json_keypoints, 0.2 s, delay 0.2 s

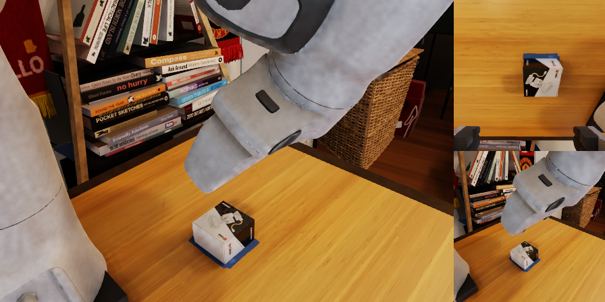R 230 -111 134, -1 53 -85, -100 -1 0, 77. Camera -33 -352 374, 58 61 -54, 71 -71 -3
{"arm": {"points": [230.3, -174.5, 235.8, 277.9, -110.0, 134.3, 181.4, -111.3, 134.1]}}

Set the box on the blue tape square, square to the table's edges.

{"arm": {"points": [232.6, -177.3, 235.9, 279.7, -112.4, 134.1, 181.9, -114.2, 134.7]}}
